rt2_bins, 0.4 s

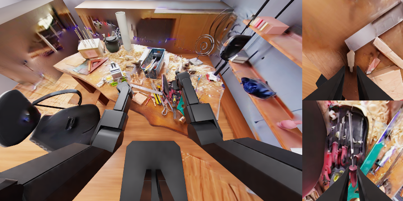R 626 -195 67, 22 -20 -95, 11 -97 23, 16. L 574 212 13, 13 7 -99, 57 -82 1, 24. Base. Camera 216 24 596, 50 0 -87, 0 -100 0

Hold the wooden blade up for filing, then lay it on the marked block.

0 128 128 128 128 128 128 255 128 130 128 128 129 130 255 128 128 128
